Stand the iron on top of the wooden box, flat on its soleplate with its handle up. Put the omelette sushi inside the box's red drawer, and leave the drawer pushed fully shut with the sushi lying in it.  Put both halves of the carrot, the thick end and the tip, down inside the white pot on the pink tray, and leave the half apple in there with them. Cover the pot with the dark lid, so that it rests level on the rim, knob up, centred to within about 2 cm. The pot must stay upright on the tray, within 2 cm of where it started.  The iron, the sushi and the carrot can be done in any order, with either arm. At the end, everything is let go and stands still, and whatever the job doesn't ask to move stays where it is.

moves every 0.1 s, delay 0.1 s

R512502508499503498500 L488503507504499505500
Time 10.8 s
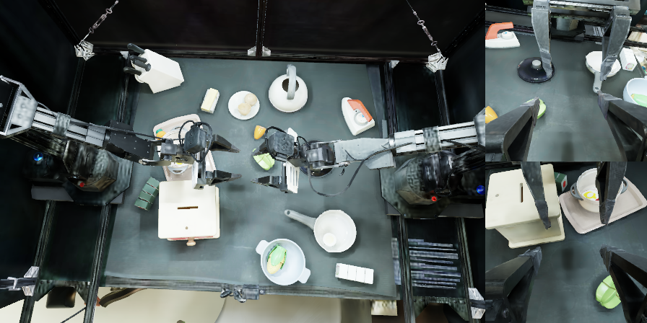C573 R503700308416554502507507600063 L496700313596529498502484401064

R524503515498506496500 L475506514508498510500
R540501527496511493500 L460508522512501518500
R550502533495514491500 L452511526515504524500
R556503537494517489500 L450512528515509527500
R559505537493518488500 L452514526514513528500
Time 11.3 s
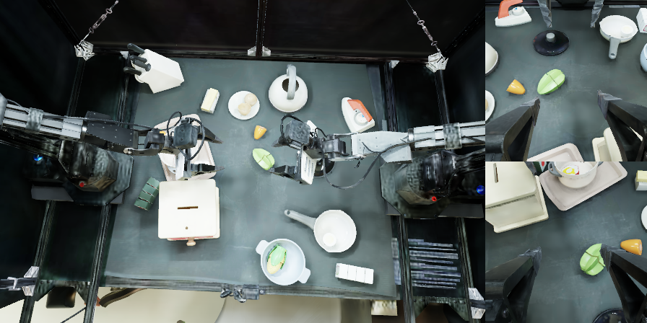C573 R518703317423563510520510597063 L482704321586550502501503400064

R559506537492520487500 L456510520508517525500
R559507536491521487500 L460505520504518522500
R559508536493523487500 L462504520504518522500
R559509536494524487500 L462504520506517523500
R559510536497525488500 L461505521507518523500
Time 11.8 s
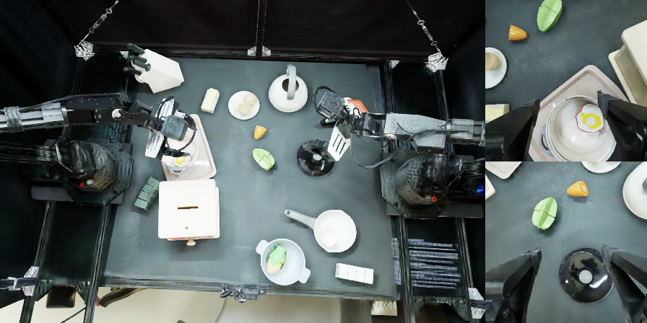C573 R544706332442578523552514584063 L462710331560580493470515406064

R560511537498525489500 L459508523507519524500
R560511537500524490500 L456511526505520524500
R559512538500524491500 L454513527504520524500
R558513538501522492500 L457514526502517520500
R557515537502521493500 L461516523501514517500
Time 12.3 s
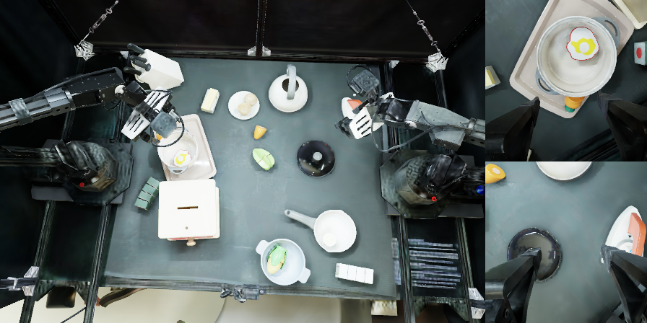C573 R570710347465586538580507559063 L442716341524596489438507422064

R550516532502516495500 L474516517500508510500
R543516528502512496500 L485516510500503504500
R529516521501507498500 L493510504
R518516515500503499500 L497506500
R507512507 L499502499
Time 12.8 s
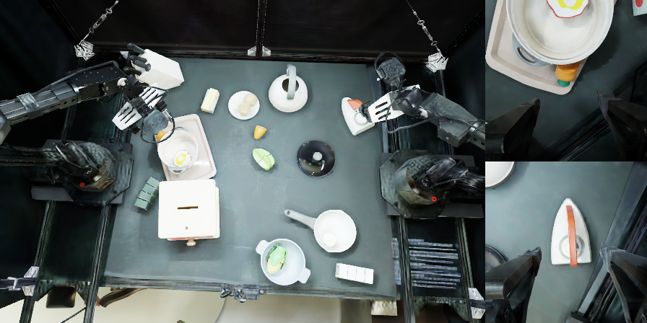C573 R589716360479586547591500542063 L434722347513599489431501428064

R503507503 L500501498
R500504500 L500501498
R500503500 L500501498
R500503500 L500501498
R500503500 L500501499
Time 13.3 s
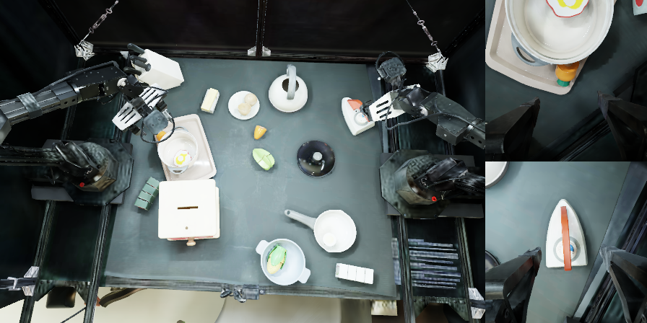C573 R590717361479586547591500542063 L433722347512599489431501428064

hold
hold
hold
hold
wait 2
L502511499500501500484
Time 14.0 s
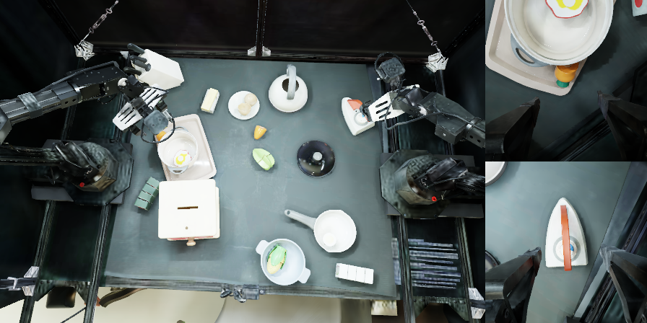C573 R590718361479586546591499542063 L433722347512599489431500428064

L504522499500501500484
R497510502500498500475 L505532498500501500490
R495521503500496500475 L505536496
R495528505500497500485 L505534495
R496528506 L505531495
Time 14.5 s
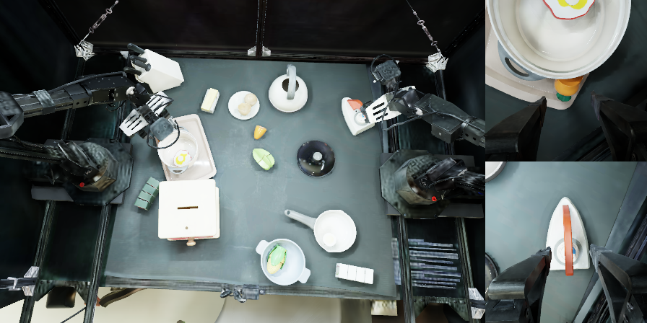C573 R589723361478586545590499545039 L435733346512599488430499428049

R497521505 L504522496
R498514504 L503515497
R500507502 L501507498
R501502501 L500503499
R501500500
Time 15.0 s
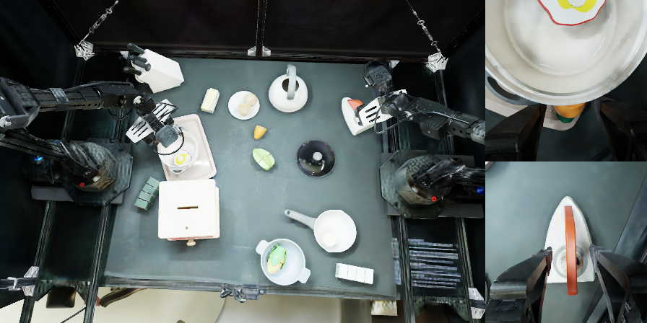C573 R588730363478587545589499545038 L436741345512599488430500428049

hold
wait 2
R500499500500500501461 L501500500500500500460
R500499500500500501461 L501500500500500500460
R500499501500500500475 L501500500500500500465
R500500500500500500490 L500500500500500500467
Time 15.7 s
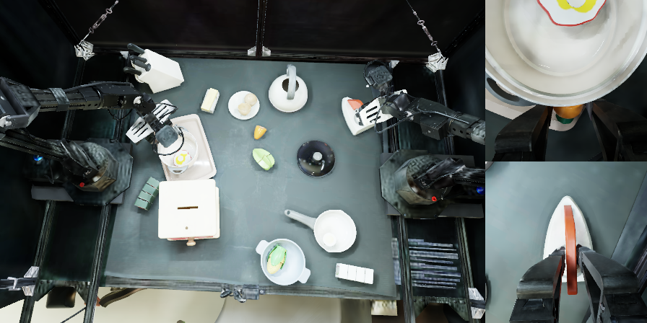C573 R588730363478586545589500545010 L436741345512599488430500428034

R499500500500500500490 L500500500500500500467
R499500500500500500490 L500500500500500500468
hold
hold
hold
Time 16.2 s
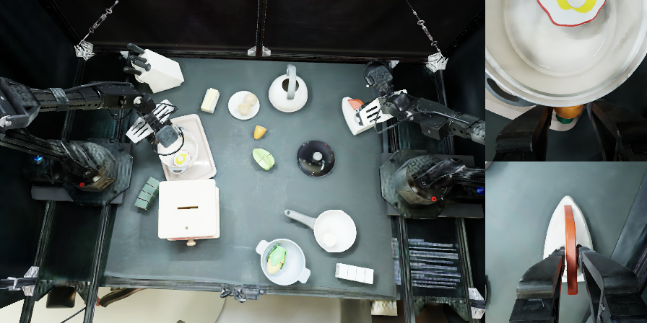C573 R588730363478586545589500545010 L436741345512599488430500428033

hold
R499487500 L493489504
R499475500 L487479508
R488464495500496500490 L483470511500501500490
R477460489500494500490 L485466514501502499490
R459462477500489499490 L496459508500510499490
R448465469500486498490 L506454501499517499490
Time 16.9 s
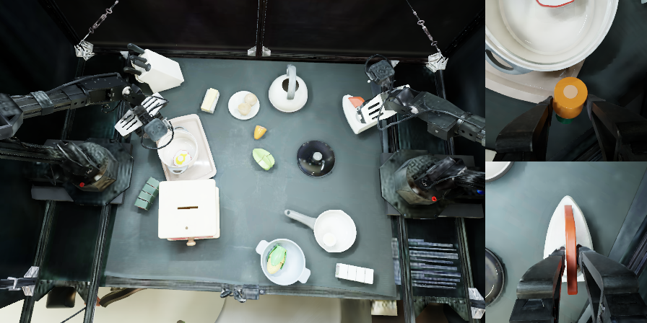C573 R584720360477588542588500548010 L430732347511598486427498431033

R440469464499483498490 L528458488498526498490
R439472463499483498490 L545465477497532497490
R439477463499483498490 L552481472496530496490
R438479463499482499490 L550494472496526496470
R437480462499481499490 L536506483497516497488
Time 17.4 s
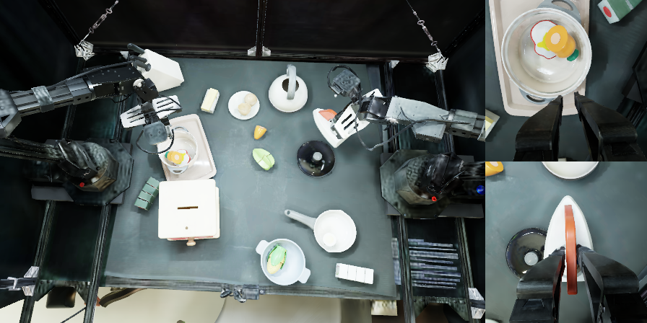C573 R559709345471590533574499567010 L443720338506597478406498465006

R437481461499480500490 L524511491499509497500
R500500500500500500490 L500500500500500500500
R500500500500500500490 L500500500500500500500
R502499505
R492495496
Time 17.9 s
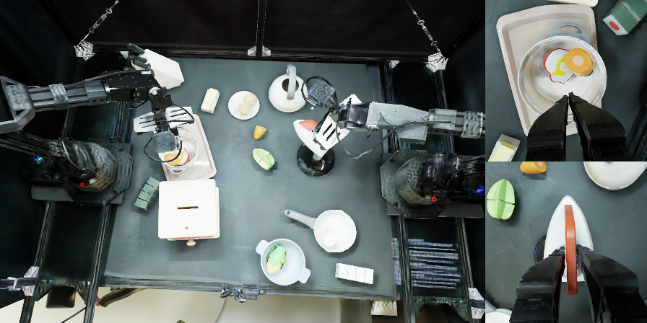C573 R547708338469591528565499576010 L449722334504597475403498476000

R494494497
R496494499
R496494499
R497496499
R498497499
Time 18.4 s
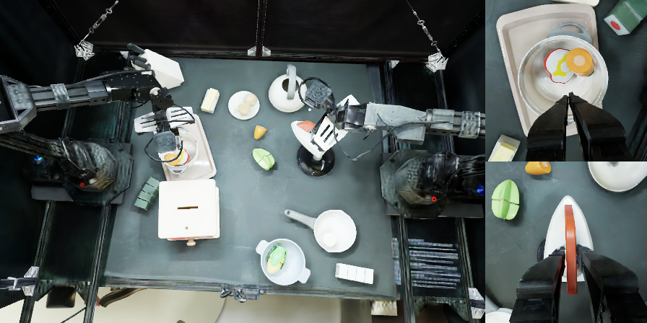C573 R546707337469591528564499577010 L449722334504597475403498476000

R499498500
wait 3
R490493493500498500490 L499501495500511499540
R479487486500496500490 L499501489499523498540
R464482475499491500490 L498503486497534498539
R455479469499489500490 L497504486496540498519
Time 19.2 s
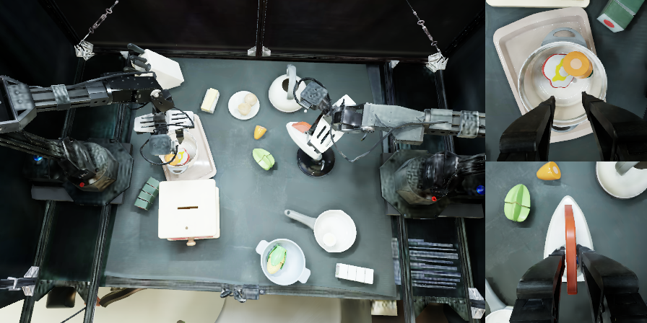C573 R541703334467591527561499579010 L449723332501596474400500494035

R450479466499487500490 L498505490495542497507
R448480464499485500490 L500505492494542496500
R446482463499484501490 L501505496495534496500
R446484463499483501490 L502504498496527497500
R446486462500483502490 L503502500498515498500
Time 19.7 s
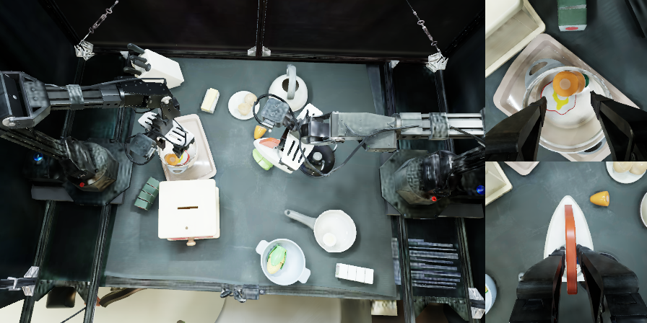C573 R518694320461590518542500591010 L447726326488594468415507552048

R445487462500483502490 L503500502499506499500
R444488461500483503490 L503498503
R444490462500483503490 L503498503
R444492461500484504490 L503498503
R444494461500485504490 L503498503
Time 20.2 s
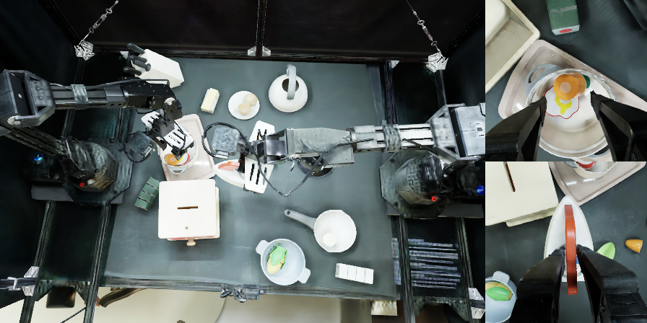C573 R493690304455589508516500599010 L447727325486593468421509560048

R445498461500486504490 L502498503
R447500462500487504490 L501499502
R453503467499490504490 L501499502
R460505471499493504490
R472506480499496503490
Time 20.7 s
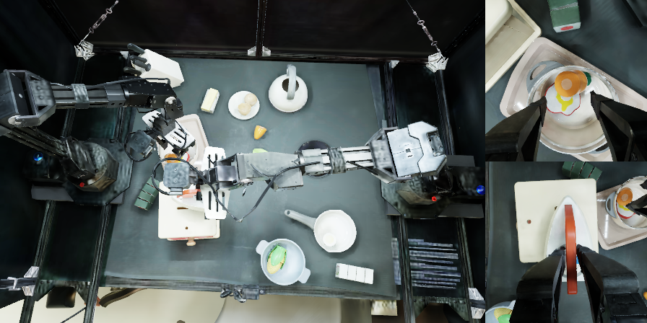C573 R470692290451587499496499600010 L448726326486594468421509560048

R482507488
R491500494
R496495498
R499491499
R500490499
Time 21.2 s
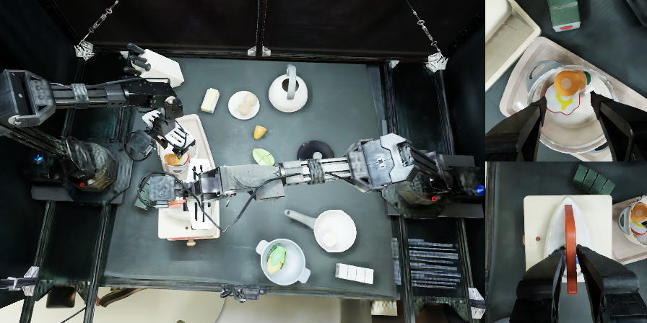C573 R464697286450587498494499600010 L447726326486594468421509560048

R500490499
R500491500
R500491500
R500491500
R500492500
R500492500
R500493500
R500495501
R500498501
hold
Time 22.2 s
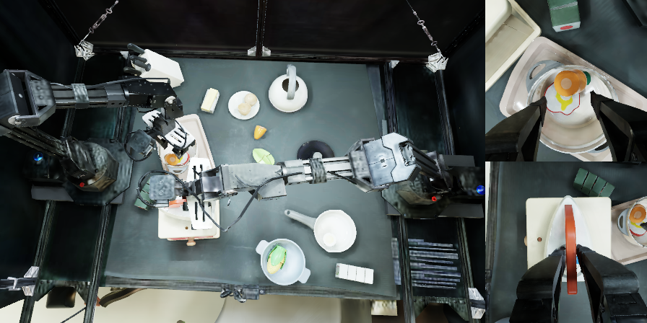C573 R464695285449586498494499600010 L447726326486594468421509560048

hold
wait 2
R501507501500501499490 L499507500495505499500
R502513502500502498490 L497513500490509499500
R503517503 L496517499490507499500
R503520502 L496517496492504500500
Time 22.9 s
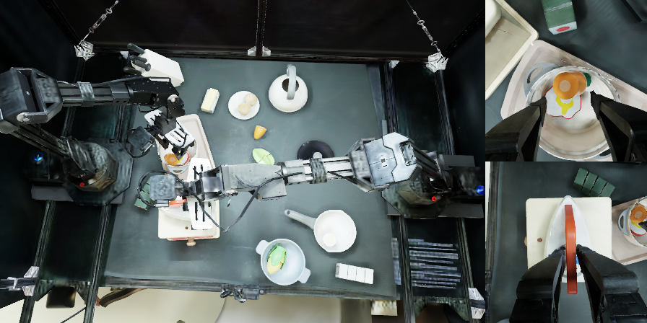C573 R464696285449586498494499600010 L447728326484592463425514565048

R502518501 L497517492495502500500
R501516501 L494519490
R501513501 L493516491
R502511501 L493513492
R502508501 L494508493
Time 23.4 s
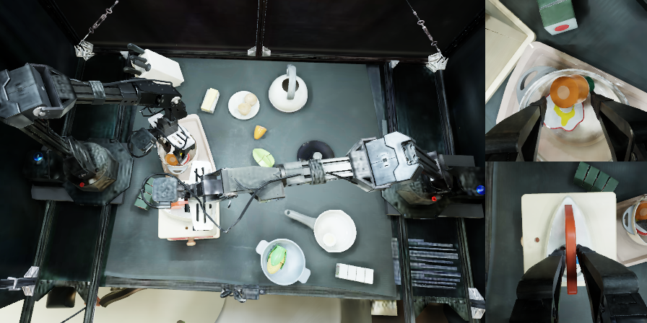C573 R464701286449586498495500600010 L447735325485590459427518565048

R502505501 L495505493
R502505501 L495503494
R502505502 L494503495
R502504501 L495503495
R501503502 L495503495
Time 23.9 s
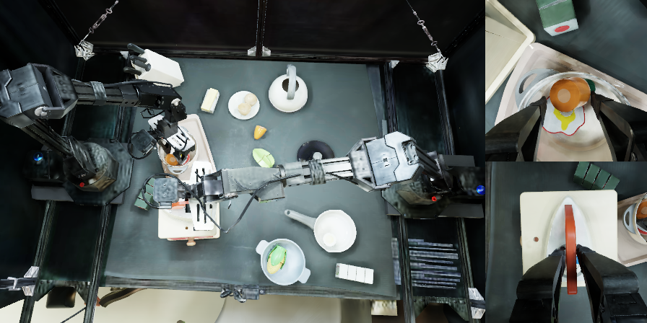C573 R464703286450586498495500600010 L447736324485590458427518566048

R500501501500500500526 L496502496500501501460
R500501501500500500526 L498501498500501501460
R500501501500500500521 L499501499500500500460
R501504501 L499500500500500500460
R500504501 L499500500500500500460
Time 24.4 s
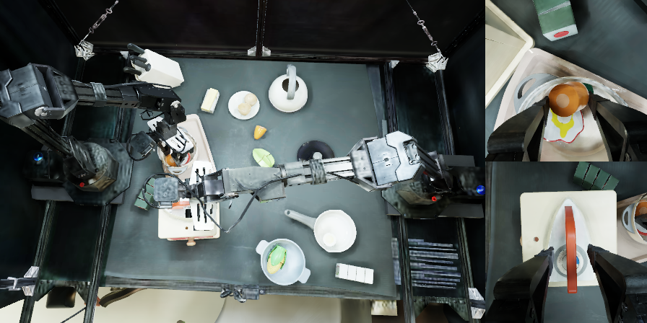C573 R464702286449586498495500600035 L446736323484589458427518566042

R500503500
R500502500
R500502500
R500502500
R500502500
hold
R500502500
R500502500
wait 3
R500490500 L502493504504500498490
R500478500 L505485509507500495490
R502470503498503499500 L507483511515500490490
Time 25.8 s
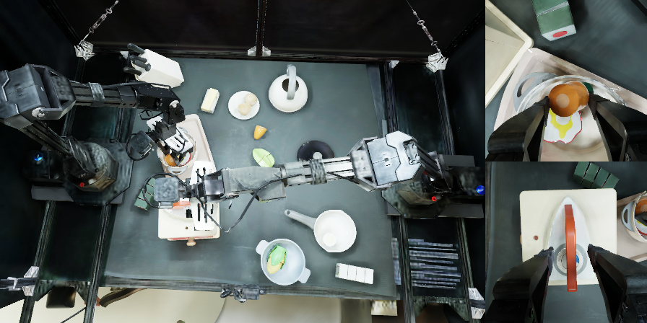C573 R464701286450587498495499600035 L446735324485591460427517567041

R503469506497506497500 L508484511520499487490
R512481521493514495500 L510487510524500484490
R521492536491520493500 L510489510524500484490
R529502551487528491527 L512490512525500483490
R535505558485534490527 L513491512524500484490
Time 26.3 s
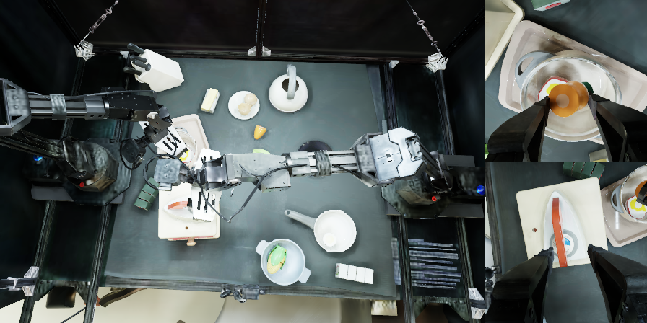C573 R470693291456590498513508599040 L449729329505599490429511570041

R536514558485539488516 L514493511521501486490
R536518555485541488500 L514495511517501488490
R536522551487542487500 L510498507511501493490
R536522549488543487500 L506499504505501496490
R535524549490543487500 L503500501
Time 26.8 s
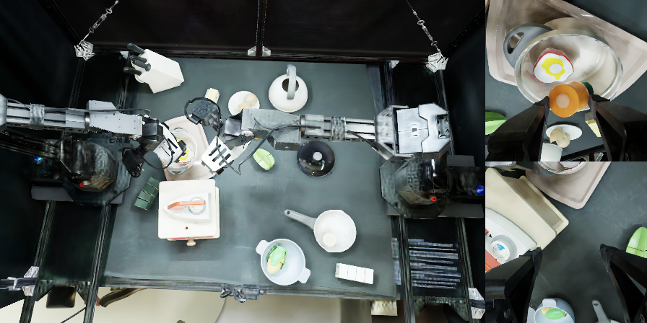C573 R485701314472596499570521569061 L453726333523596515430505571041

R535526550491543487500 L503500501
R536528551493543487500 L503501500
R536529551495543487500 L503501501
R536531550497540488500 L502500500
R536534549498537489500
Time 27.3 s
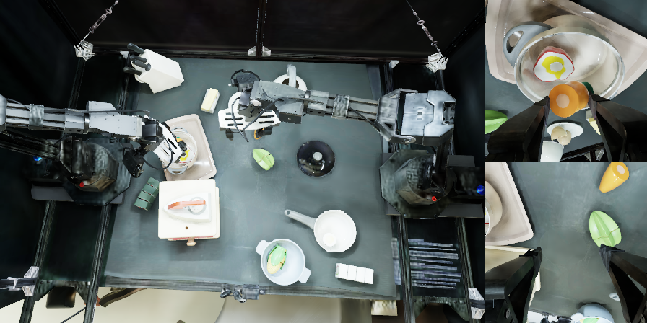C573 R500712334489599499599511507061 L453726333524596516431505572041

R532535543499529491500
R527534538500522493500
R519532525500512495500
R514530516500505496500
R509522508500502496500
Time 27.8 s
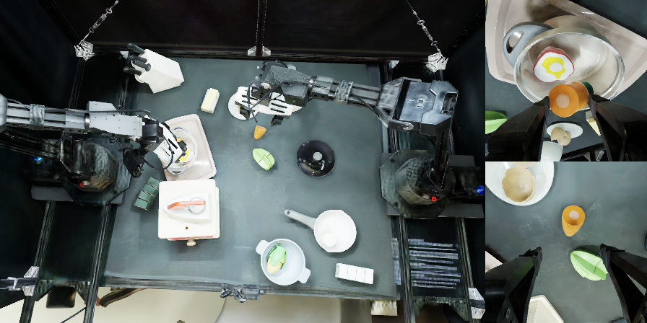C573 R510723350497600500596503471061 L453727333524596516430505572041

R507515504499501497500
R505510502
R506510502
R505509503
R505509503500501497500
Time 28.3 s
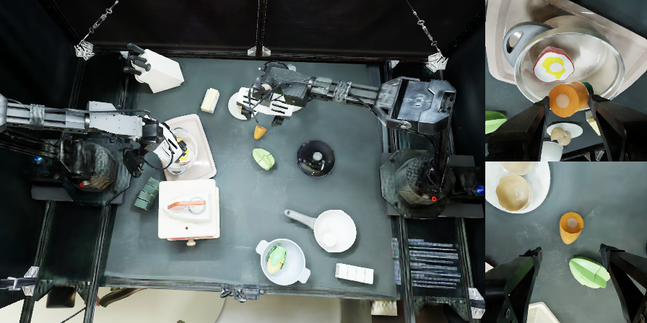C573 R511726350498600500596502471061 L453727333524596516430505572041

R504507503
R502504501
R502502500
hold
hold
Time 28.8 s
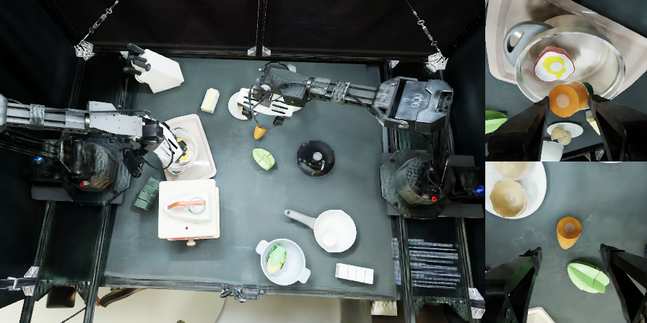C573 R512728351500600500595500470061 L453726333524596516430505572041

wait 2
R501511500500499500494 L496505504504494504490
R501521499500498500494 L493510507508488508490
R500528499 L495516506508490508490
R500529500 L497520504507495506490
R500523500 L500517504504498502490
R499515500 L499515502
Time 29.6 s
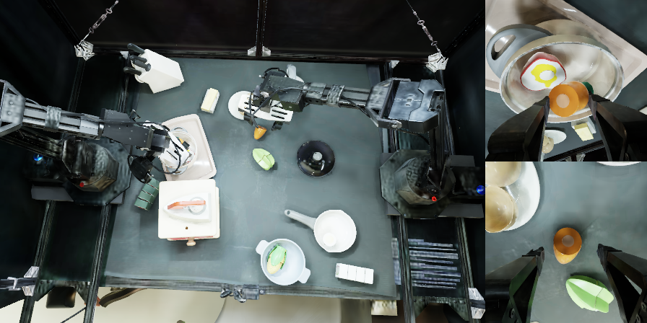C573 R512737351500600500596500470056 L452732335514595527421494561041

R499507500 L497510501
R499504500 L495507500
L494504500
L494504500
L494504500500500502514
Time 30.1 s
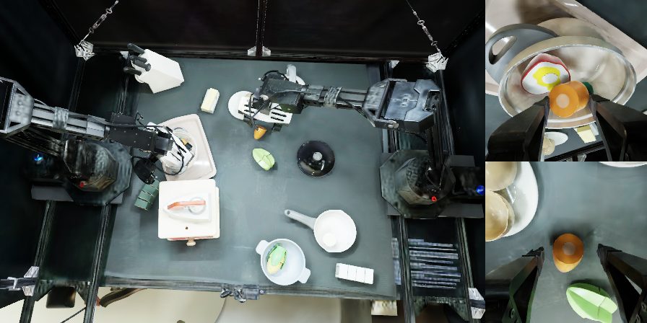C573 R512740351500600500596500470056 L453734335514595528421494561041

L494504500500500502507
L495502500500500501506
L497501500
hold
hold
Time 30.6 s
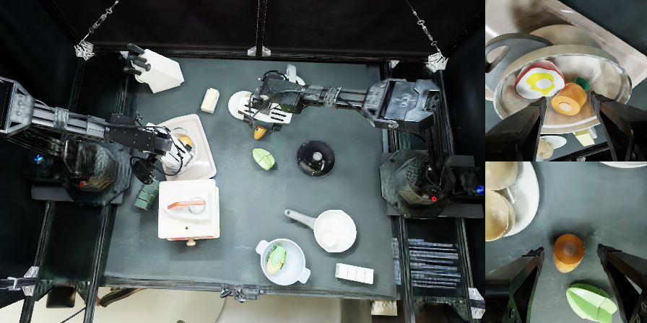C573 R512740351500600500596500471056 L452735335513595528421493561049

hold
hold
R500499499500500500460
R500499499500500500460
R500500499499500500460
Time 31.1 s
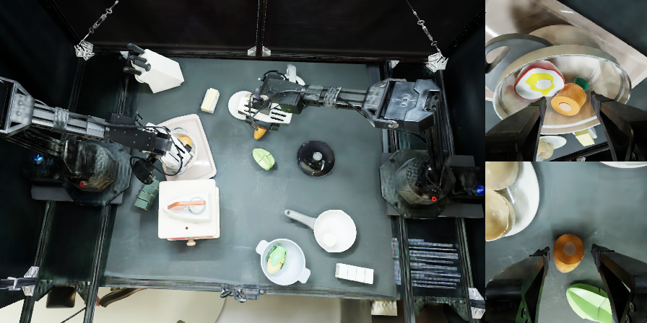C573 R512740351500600500596500471037 L452735335513595528422493562049

R500500499499500500469
R500500499500500500470
R500500500500500500470
R500500500500500500470
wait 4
R500488500 L499489499
R500474500 L499476498
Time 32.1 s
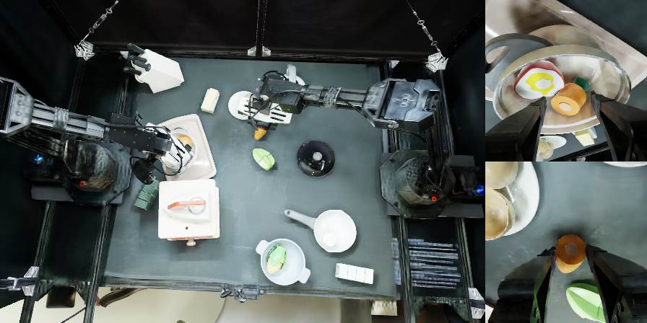C573 R512740351500600500596500472030 L452735335513595528421493561049

R488456497501491506490 L501458497499499500500
R473440495503482513490 L504445495499497499500
R456437490505474518490 L505436490499494498500
R445441483507469520490 L506432484499492498500
R437451478509465522490 L509433472499490498494
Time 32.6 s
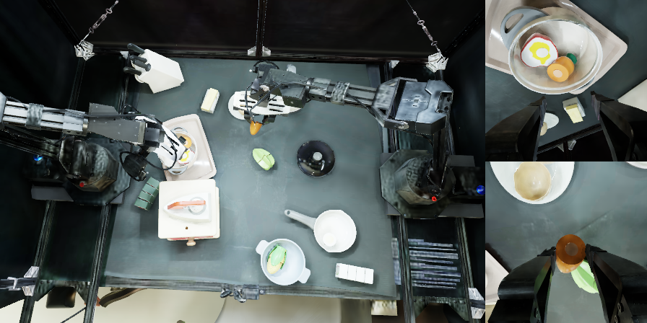C573 R505725350490600501599510494030 L450715334511595528418493557049

R435457476511464523490 L510437463498489498494
R433465477514464523490 L512448450498489498500
R432473477516465522490 L513458443498489498500
R430483476518466521490 L514472435499489498500
R429487475520467521490 L514480432499488498500
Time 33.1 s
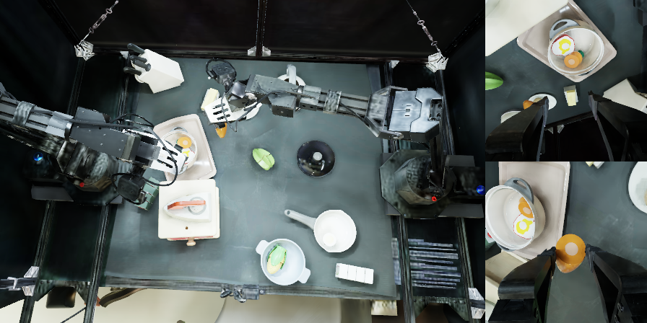C573 R479712342459591507580532550030 L453694315507596528408495539044

R428493475521470520490 L514490430498488498500
R428498475521473519490 L515496429498488498500
R436504476518478516490 L515504430498488498500
R445508479515483513490 L514509430498488498500
R461507485509491509490 L513516431498488498500
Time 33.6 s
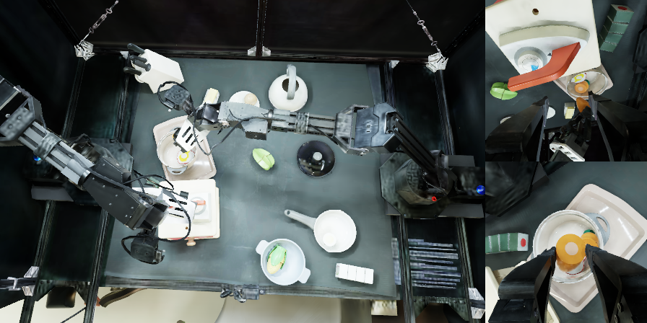C573 R451715334437577510545526586030 L458693286502596529402497519044

R474506490504496506490 L513521433498488498500
R485498494501498505490 L513529438498490498500
R491492497500499504490 L512536442498490498500
R493487497501499504490 L511542456498491497500
R494486497501499504490 L509546469497493497500
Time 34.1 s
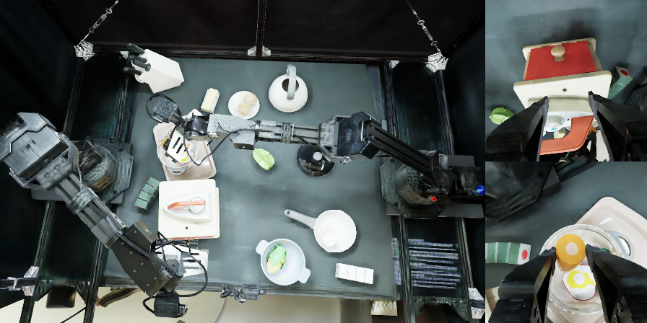C573 R444721332434574510539523589030 L462708261497596529400497500044

R495487497501499503490 L507540484497496497500
R495487497500499503490 L504535495498498498500
R496489497 L501523501
R497493497 L501515503
R499496497 L501505502
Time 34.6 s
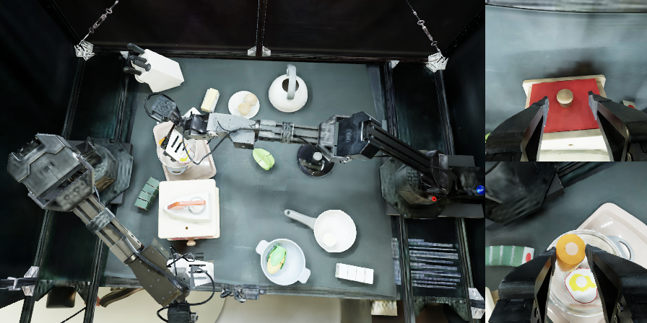C573 R443719332432573510538523589029 L463725256497596528400499495044

R500498498 L502500500
L503497500
L503497500
L503496500
L503496500
L503496500
L502496500
L502496500
L501496500
L501497499
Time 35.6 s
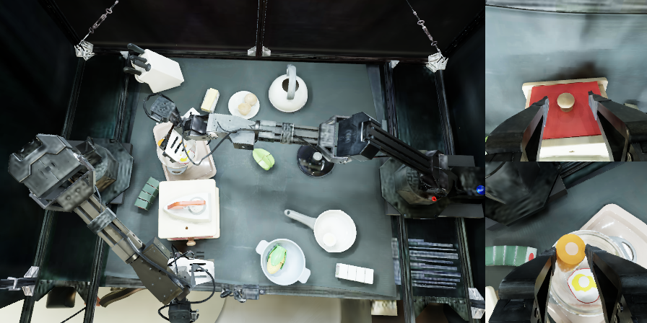C573 R443718331432572510538523590029 L463726257498596528400499495044

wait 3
R500498501
R500498501
R499505500492509498490
R499511498484518496490
R499524498485517496490 L501507506500499500500
R500537498490511496490 L502515513
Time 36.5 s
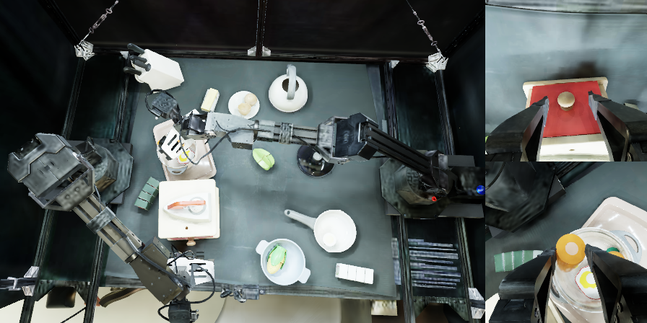C573 R443719331434574510549533581029 L464726256498596527400500495044

R500537498496504497490 L500522519
R500536498 L497524522
R501532498 L496519518
R502527498 L496514513
R502521498 L497508508
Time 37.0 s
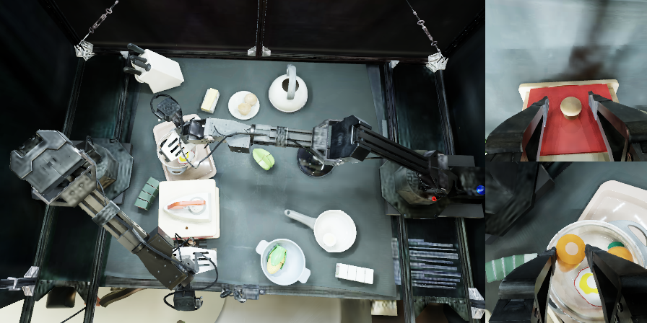C573 R442727331435576509554537575029 L464733263499596527400500493044

R502518498 L497505505
R502515498 L496504504
R502514498 L496503503
R502514498 L497503503
R502514498 L497503503
R501511498500500498514 L497503502500500501460
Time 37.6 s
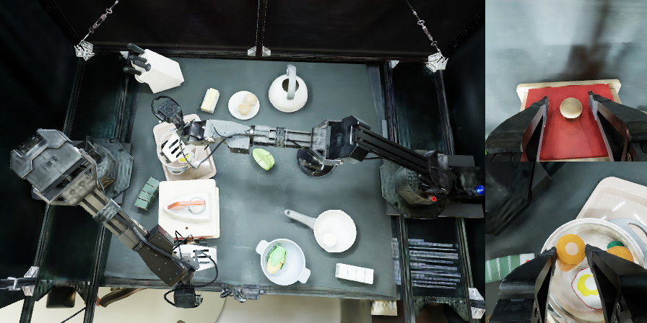C573 R442730331436576509554537575029 L464734264498596527400500494044

R501507499500501499509 L499501501500500500460
R500502499500500500507 L499501501500500500471
L499501500500500500479
L500500500500500500479
L499501500500500500479
